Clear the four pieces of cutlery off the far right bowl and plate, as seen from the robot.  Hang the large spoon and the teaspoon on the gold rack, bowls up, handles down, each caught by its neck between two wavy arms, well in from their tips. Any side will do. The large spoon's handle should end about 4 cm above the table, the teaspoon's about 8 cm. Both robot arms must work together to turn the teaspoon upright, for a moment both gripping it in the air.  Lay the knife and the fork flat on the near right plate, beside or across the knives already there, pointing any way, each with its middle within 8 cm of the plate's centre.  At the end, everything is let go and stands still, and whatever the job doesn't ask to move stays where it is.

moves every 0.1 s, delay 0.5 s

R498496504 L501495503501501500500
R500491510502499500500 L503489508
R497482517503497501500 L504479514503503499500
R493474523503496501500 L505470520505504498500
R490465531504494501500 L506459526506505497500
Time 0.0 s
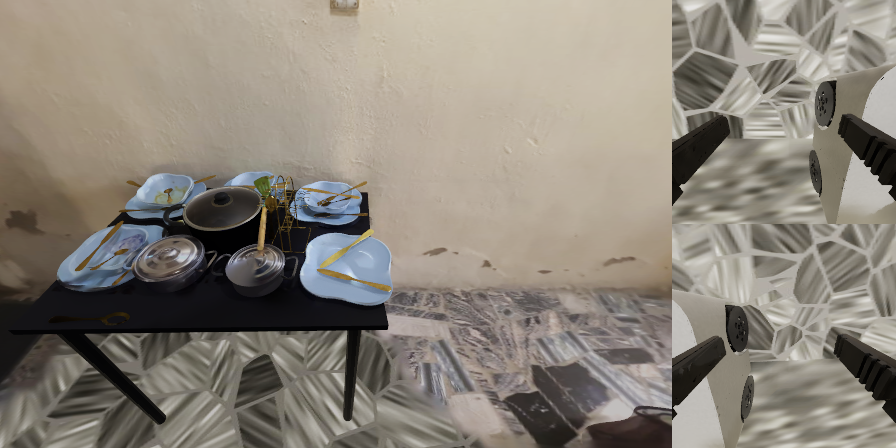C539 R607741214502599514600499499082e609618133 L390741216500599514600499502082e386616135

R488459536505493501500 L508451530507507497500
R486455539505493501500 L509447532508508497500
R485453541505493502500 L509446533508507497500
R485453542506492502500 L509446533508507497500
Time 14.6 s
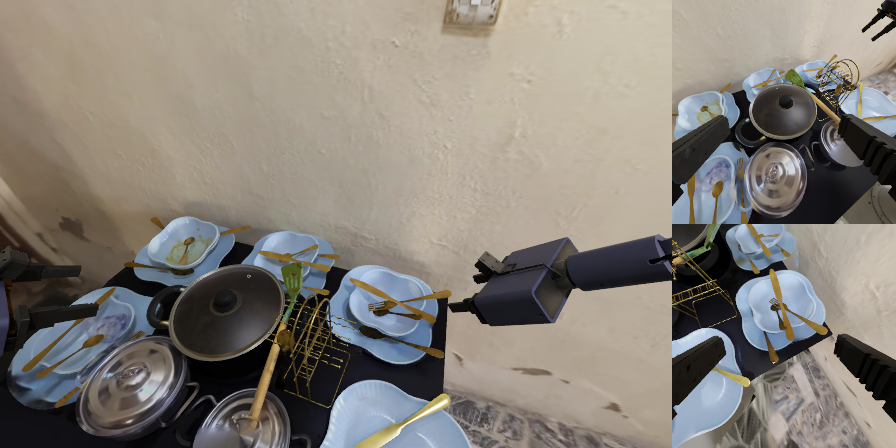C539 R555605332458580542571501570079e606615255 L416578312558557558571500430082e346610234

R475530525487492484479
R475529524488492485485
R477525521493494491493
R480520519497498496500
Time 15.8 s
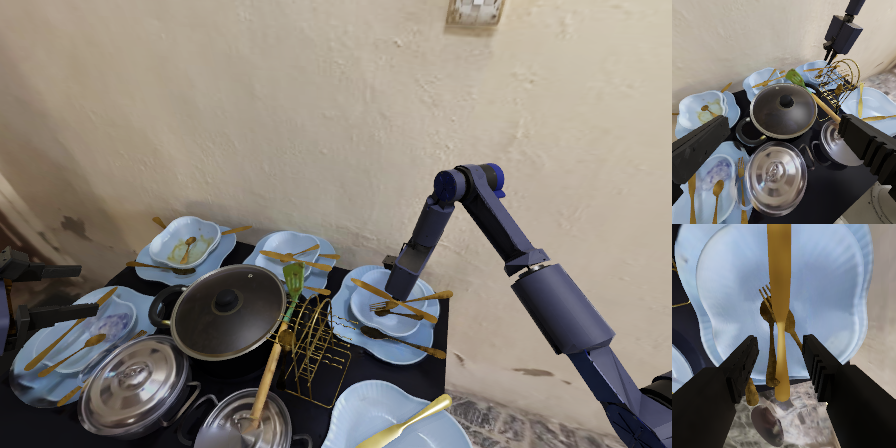C539 R534634354489599507554500584032e584587277 L416578312558557558571500430082e346610234

R501513499500499500494
R502519499500499500493
R502518499
R500515499
R500510500
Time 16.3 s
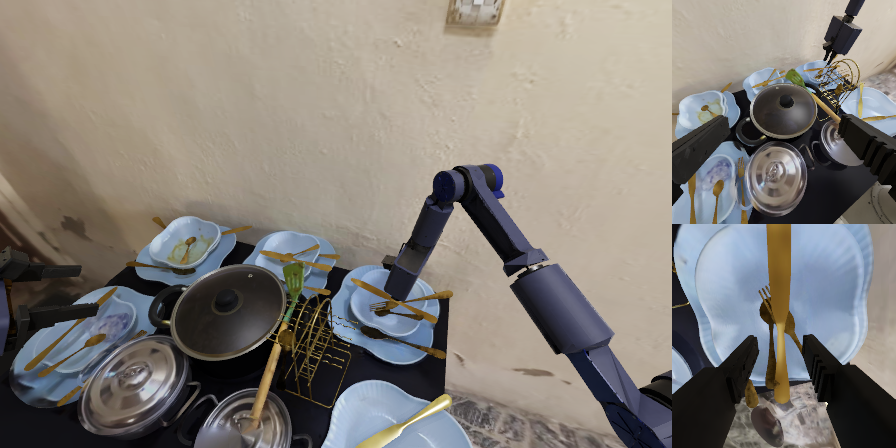C539 R534634354488599508554500584032e584587276 L416578312558557558571500430082e346610234

R500506500
R500503500500500500474
R500501499500500500474
R500500499500500500488
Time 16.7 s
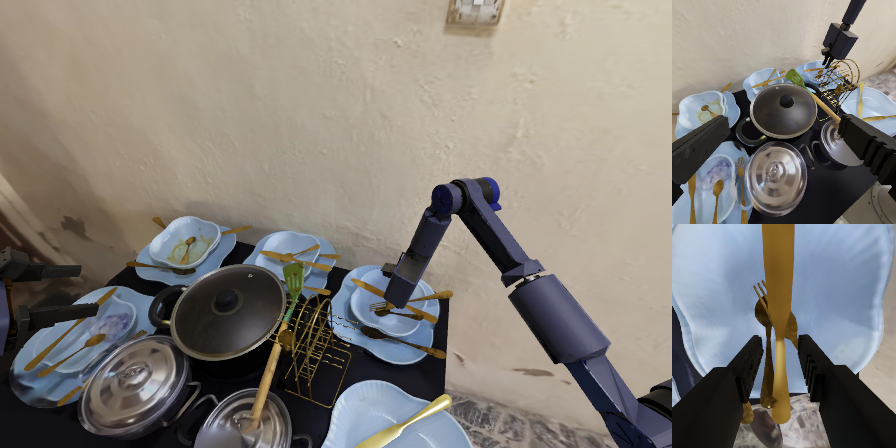C539 R534641354488599508554500584026e584590275 L416578312558557558571500430082e346610234

R500500500500500500493
R500500500500500500493
R500500500500500500493
R501500502
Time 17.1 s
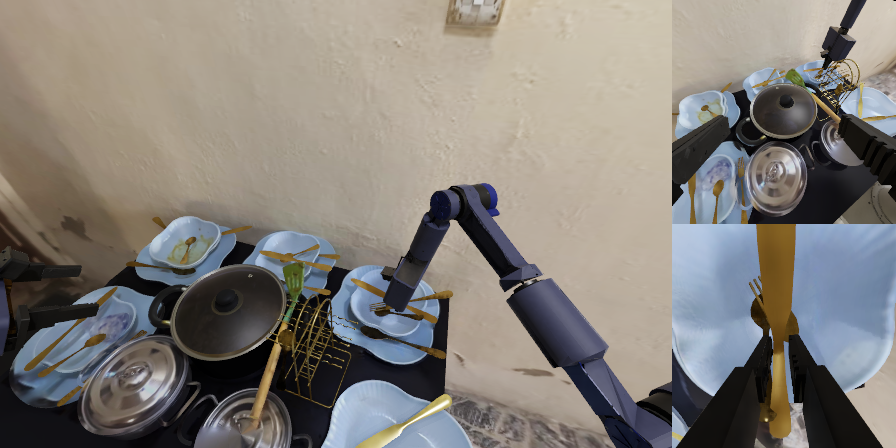C539 R534642354488599508554500584007e584590275 L416578312558557558571500430082e346610234

R502500503
R503492504
R503483504
R505475498
R507470492
R507478492
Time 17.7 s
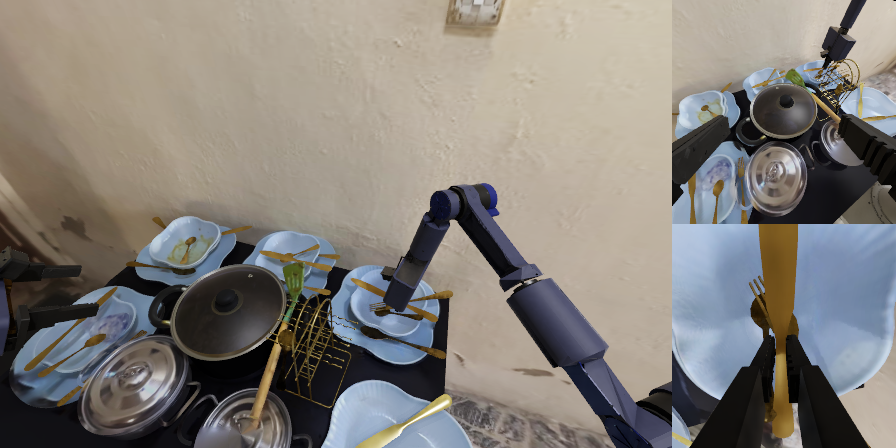C539 R534642354488599508553500585007e584590275 L416578312558557558571500430082e346610234

R506487493
R504494496
hold
hold
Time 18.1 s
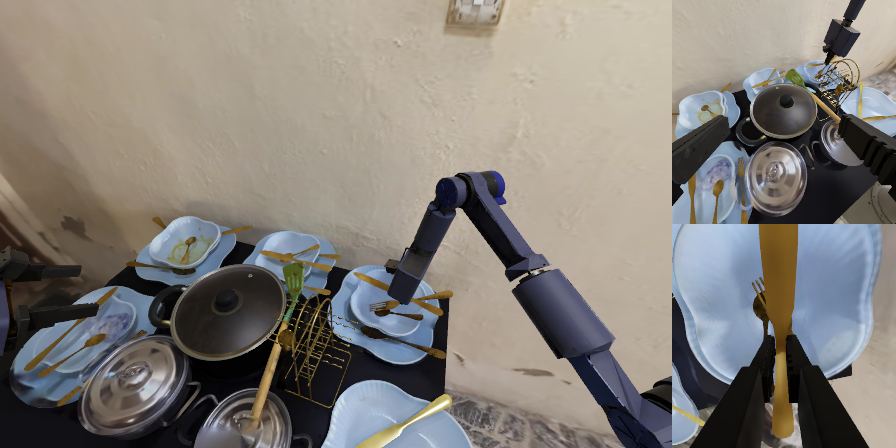C539 R536633353489599507553500585007e585588276 L416578312558557558571500430082e346610234

hold
hold
R499501492
R498501485499498500493
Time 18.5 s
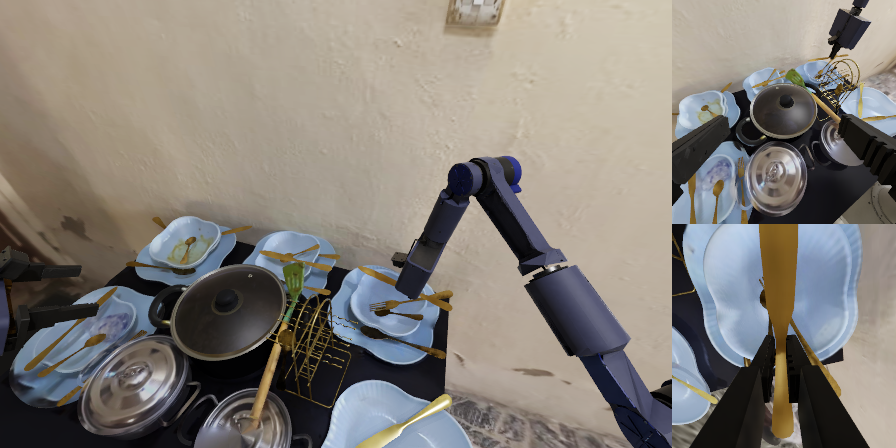C539 R538629352489599508553499585008e587589276 L416578312558557558571500430082e346610234

R497503470499496499493
R496504457500495499493
R495505451500494499493
R495505449499494498493
R494505448499494498493
R494505447499494499493
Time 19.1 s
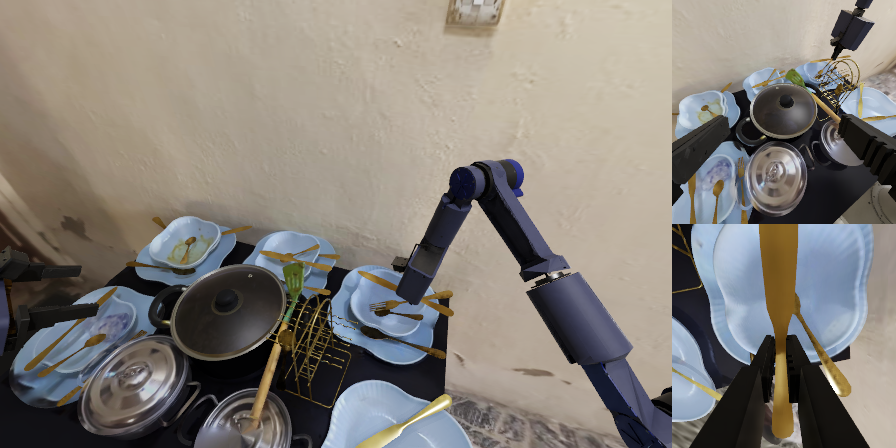C539 R537629345489599507551500586008e589593273 L416578312558557558571500430082e346610234

R495505447499494499493
R495505448500494499493e513515485
R494505448500493499493e515512487
R495505448499493499493
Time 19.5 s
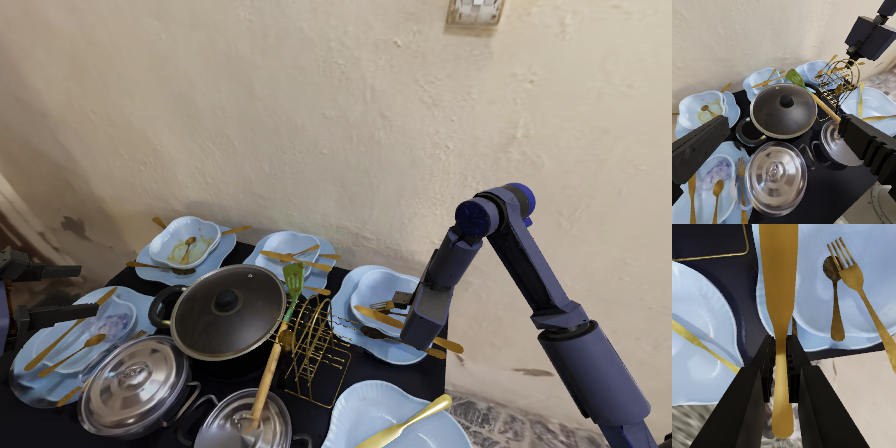C539 R535631323490599505543499590008e592604265 L416578312558557558571500430082e346610234

R495508450499494499493
R495512452500495499493
R496525461500497499493e517511484
R497537469e524510484
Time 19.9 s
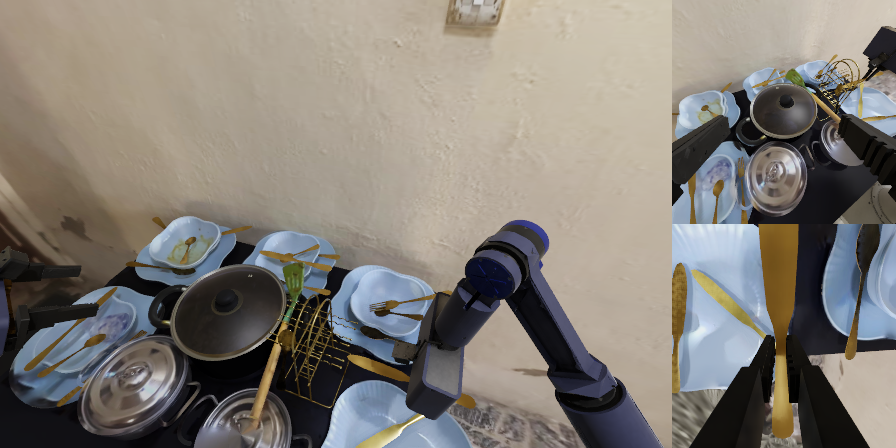C539 R533633300491600504535499594008e595613257 L416578312558557558571500430082e346610234

R500533482
R500526491
R500517497
R500510499
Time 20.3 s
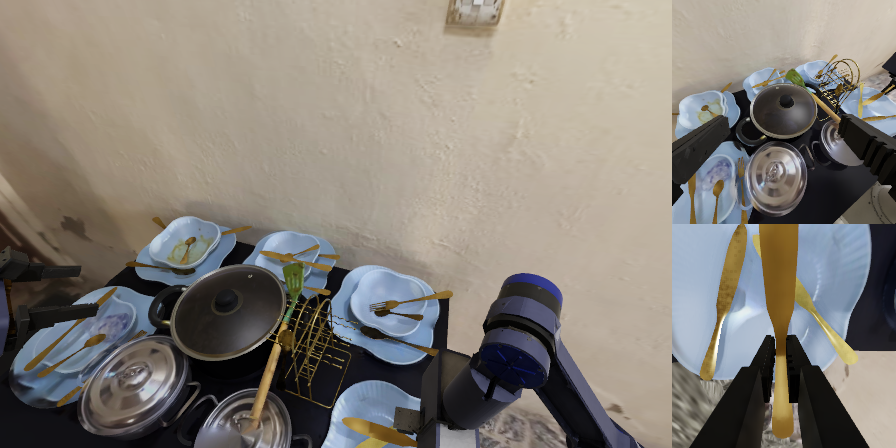C539 R530639279492600502528500596007e598619250 L416578312558557558571500430082e346610234

R500504500500500500519e508495506
R500501500500500500519e508494508
R501500501500499500512
hold
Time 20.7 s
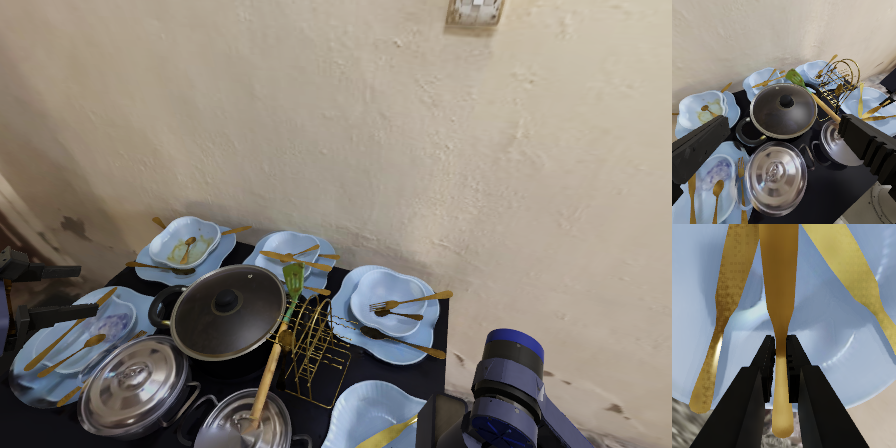C539 R530650274493600502528500596008e604621245 L416578312558557558571500430082e346610234

hold
hold
R500493499
R500486500
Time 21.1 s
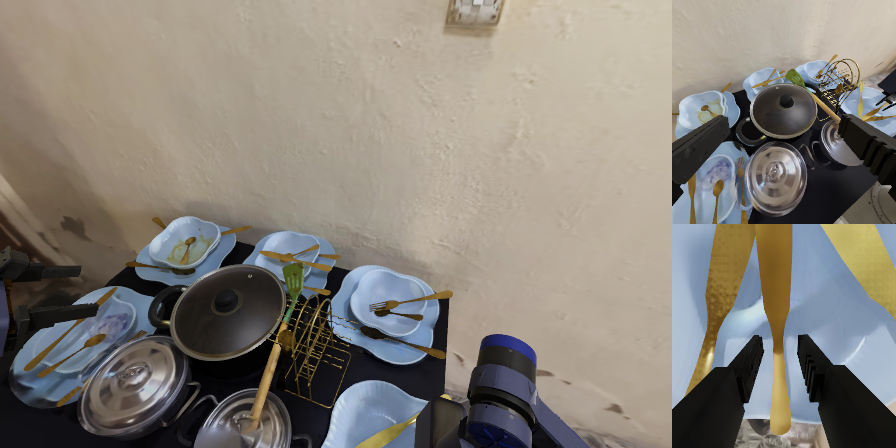C539 R530651274492600502528500596025e606621246 L416578312558557558571500430082e346610234

R500474505
R501465509
R504474528500497500500e504475531
R506486545500495500500e513470534
R509491552501495499500
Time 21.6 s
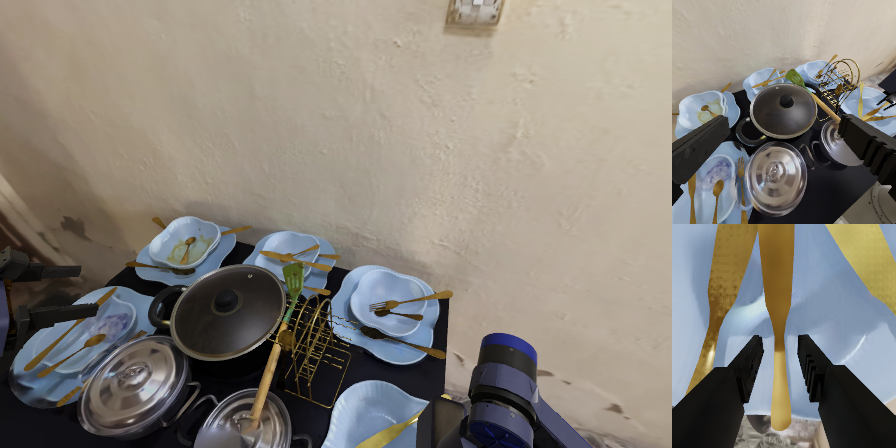C539 R530649274493600502527500596025e606619248 L416578312558557558571500430082e346610234

R510492554500495499500
R510493554500495499500
R509493554500495500500
R508493554500496500500
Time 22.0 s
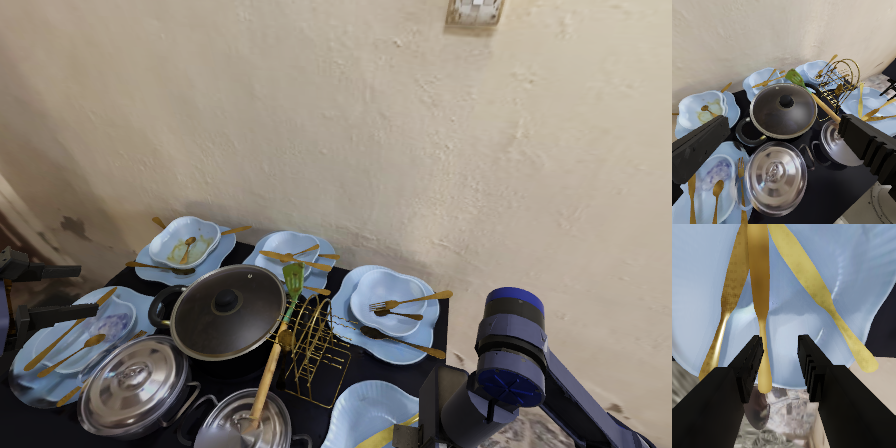C539 R532638286493600502523500597025e605611258 L416578312558557558571500430082e346610234

R508493555500496499500e496470522
R509493555500495499505e493469521
R509492554501495500505
R508492553500495500500
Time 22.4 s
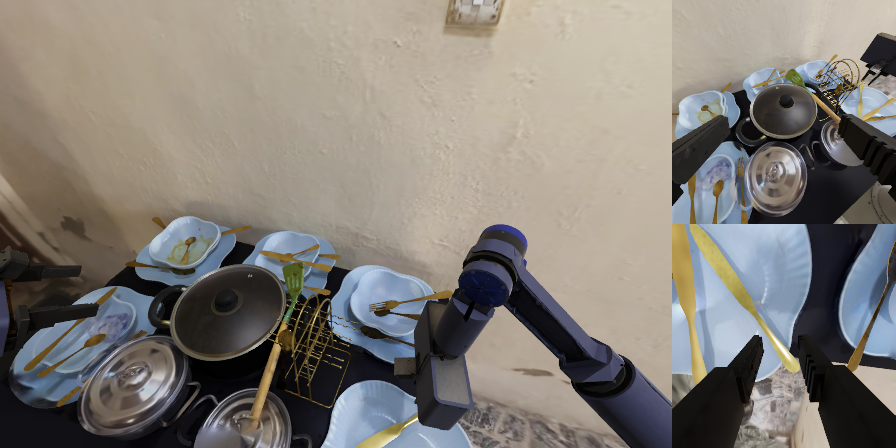C539 R535636309494600500514501599025e606600268 L416578312558557558571500430082e346610234

R508492554500495499500
R506500546
R505508538500499500500
R503510524
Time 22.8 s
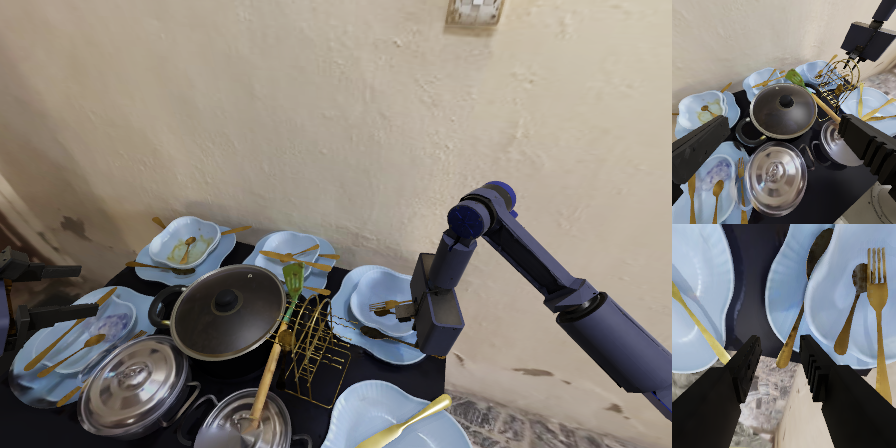C539 R539633333495600500506500600030e603587277 L416578312558557558571500430082e346610234

R501508513
R500504506
hold
hold
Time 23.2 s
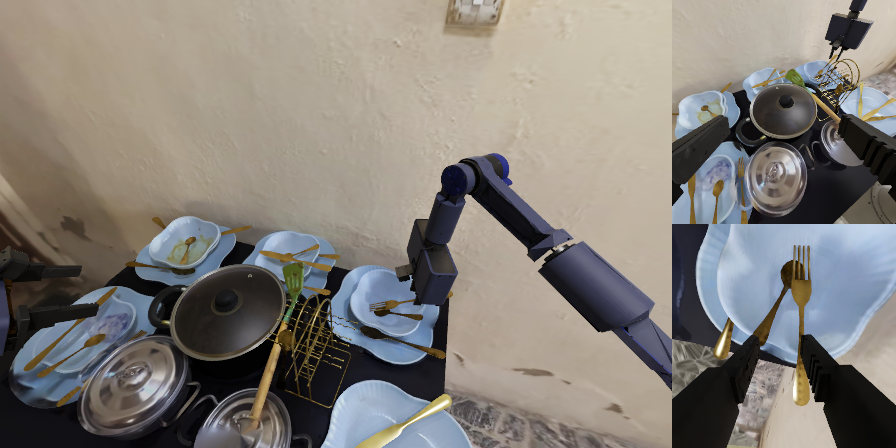C539 R543634353495600499500501600030e596576282 L416578312558557558571500430082e346610234

hold
hold
R500503499
R500507499
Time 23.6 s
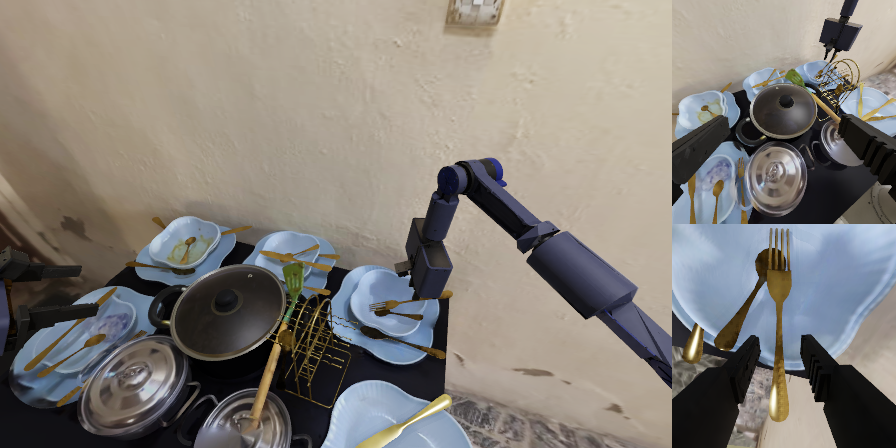C539 R543636357495600499501501600030e592572283 L416578312558557558571500430082e346610234

R500514499500501500492
R500519499500502500492
R500518499
R500514499
R500509500
R500506500
R500503500500500500477
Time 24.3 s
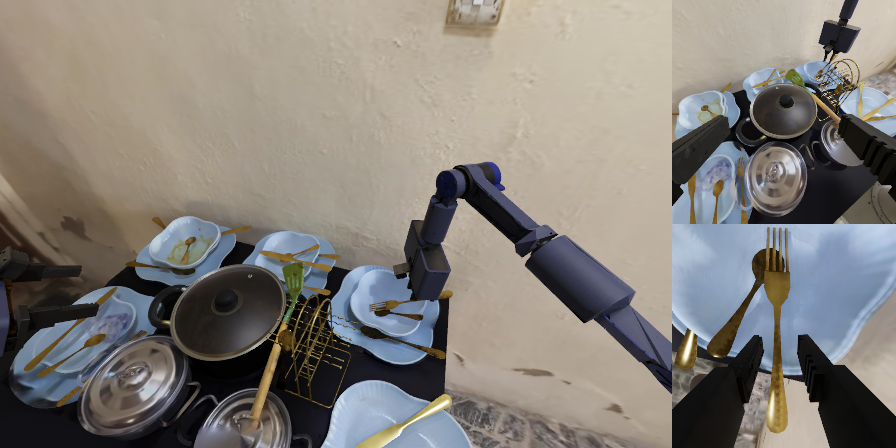C539 R543640357495600500502500600022e592574283 L416578312558557558571500430082e346610234

R500501500500500500478
R500500500500500500491
R500500500500500500493
R500500500500500500493
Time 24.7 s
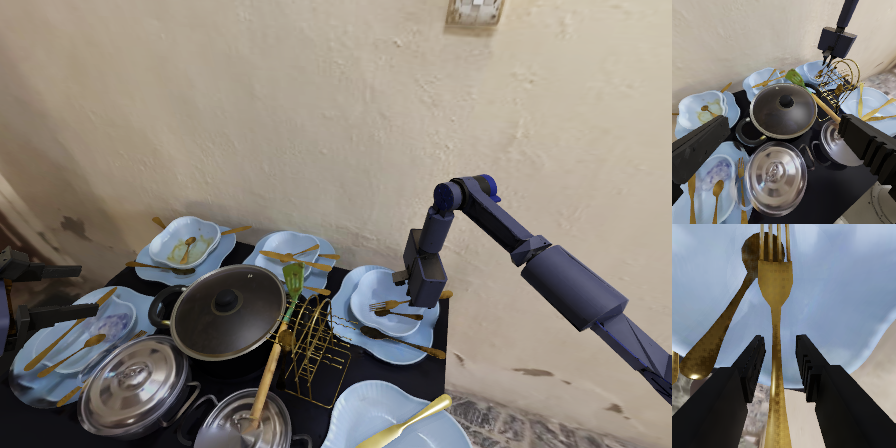C539 R543645357495600500502500600022e592575282 L416578312558557558571500430082e346610234

R500500500500500500493
R500497500
R500493500
R501483499500500501493
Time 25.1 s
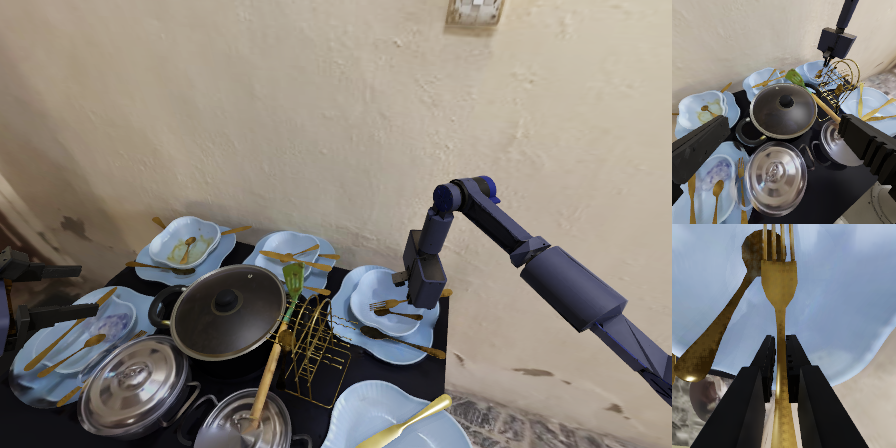C539 R543645357495600500502500600007e592576282 L416578312558557558571500430082e346610234

R501475498500500502493
R504471494500500508493
R507470490500500513493
R508480492500500510493
R506489495500500506493
R502494497500500503493
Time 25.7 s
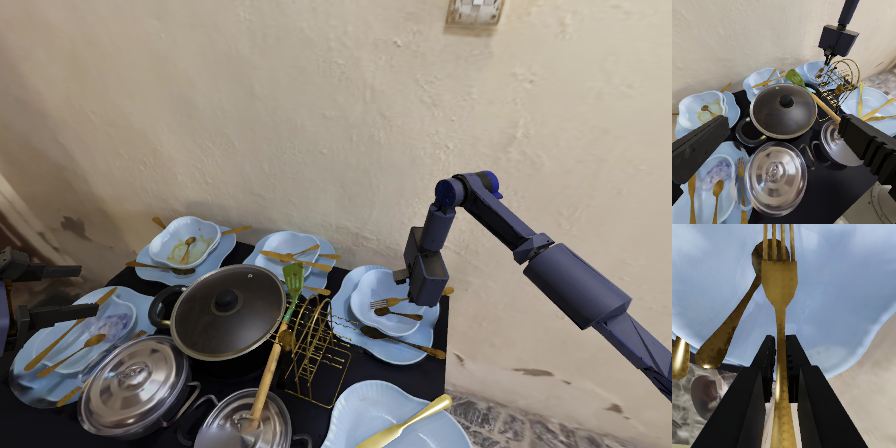C539 R543639356494600499502501600007e595576282 L416578312558557558571500430082e346610234

hold
hold
hold
R499501493500501501494
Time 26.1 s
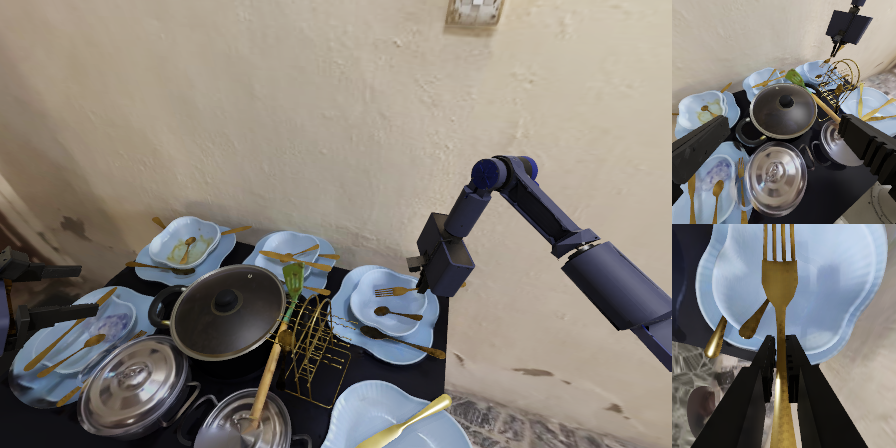C539 R545629353479598500501500600007e604579281 L417578312558557558571500430082e346610234

R497502485500502501494
R493504469500503501494
R490505457500504502494
R490507451500505502494
R489507448501505502494
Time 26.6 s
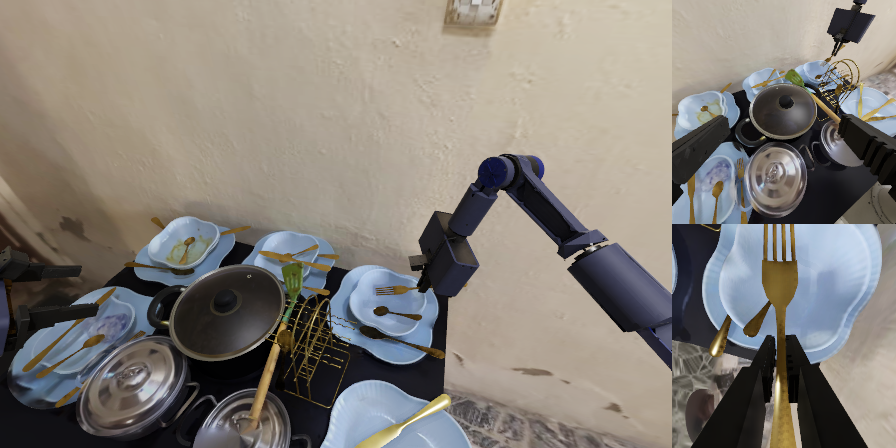C539 R544628351477597500502500600007e606582280 L416578312558557558571500430082e346610234

R488507447501505502494
R488507447500505502494
R488506447500504502494e502530474
R488506448500505503494e500530473
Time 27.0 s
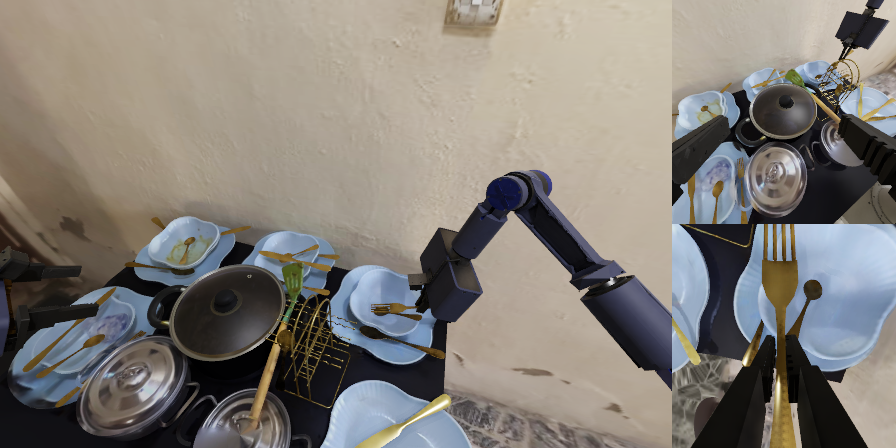C539 R540630335475597502510500600007e611592273 L416578312558557558571500430082e346610234

R488509450500505503494
R488512451500504502494
R491526459
R493538467
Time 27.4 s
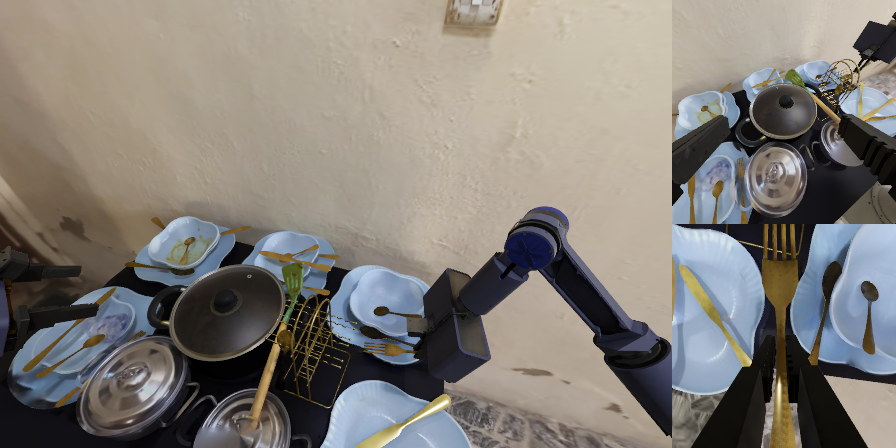C539 R535632312472596505517500598007e616605263 L416578312558557558571500430082e346610234

R496534480
R498527490
R499517496
R500510498
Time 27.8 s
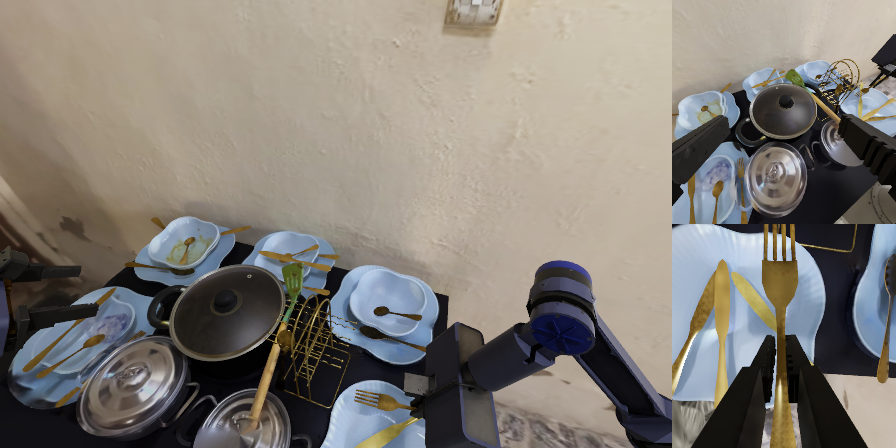C539 R530638292469595507524500597007e617615251 L416578312558557558571500430082e346610234

R500505500500500500520
R500502500500500500520
R500500500501500500513
hold
